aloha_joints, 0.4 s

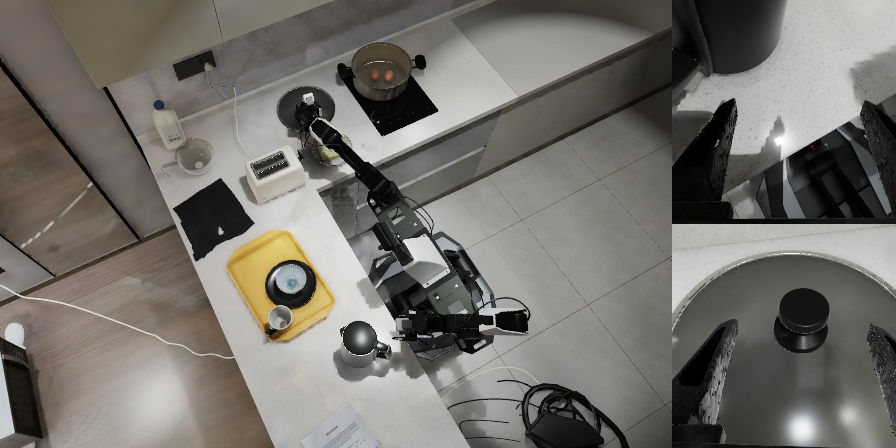R joints -76 125 -59 -41 -15 33, 88 -858 77, -20 -92 -34, -98 21 -1, 76. L joints -30 53 -24 -8 1 -1, 245 218 117, 59 -46 -66, -44 -87 21, 73. Camera 661 593 1967, -20 -40 -89, -89 45 0
[-0.517, 0.919, -0.423, -0.131, 0.026, -0.010, 0.73, -1.324, 2.178, -1.034, -0.714, -0.267, 0.572, 0.76]

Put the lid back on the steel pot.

[-0.517, 0.919, -0.423, -0.131, 0.026, -0.010, 0.73, -1.347, 2.343, -1.230, -0.681, -0.245, 0.562, 0.75]
